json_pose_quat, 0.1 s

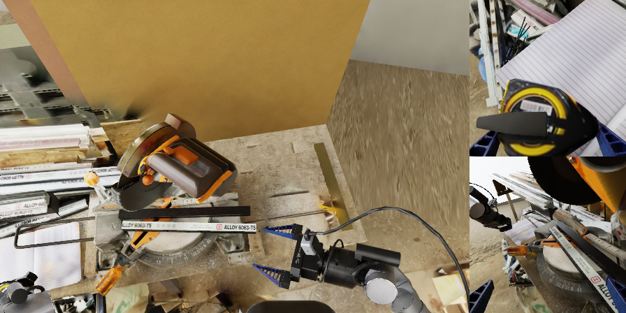R 323 -9 277, 30 95 -11, 93 -32 -20, 103. L 257 733 55, 33 62 -71, 88 -47 0, 83. Camera 67 56 1196, 50 0 -87, -1 -100 -1
{"right": {"position": [0.323, -0.009, 0.277], "rotation": [0.447, -0.641, -0.376, -0.497], "gripper": 0.103}, "left": {"position": [0.257, 0.733, 0.055], "rotation": [0.198, -0.792, -0.476, -0.326], "gripper": 0.083}}

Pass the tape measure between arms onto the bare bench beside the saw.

{"right": {"rotation": [0.447, -0.641, -0.377, -0.497]}, "left": {"position": [0.257, 0.733, 0.058], "rotation": [0.197, -0.791, -0.477, -0.328], "gripper": 0.068}}
